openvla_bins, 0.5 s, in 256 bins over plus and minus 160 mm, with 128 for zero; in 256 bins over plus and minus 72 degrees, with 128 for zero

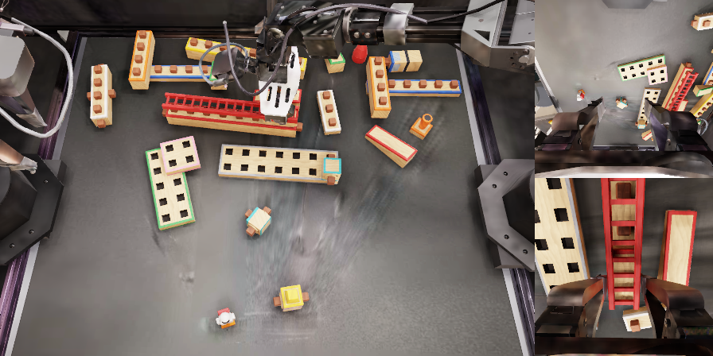R 27 -121 792, 0 43 90, 13 -90 42, 31. L -284 -43 510, 31 40 86, 0 -91 42, 50. Camera 729, 0 -41 -91

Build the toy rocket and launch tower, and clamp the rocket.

128 129 130 128 128 128 0 128 128 128 128 128 128 186
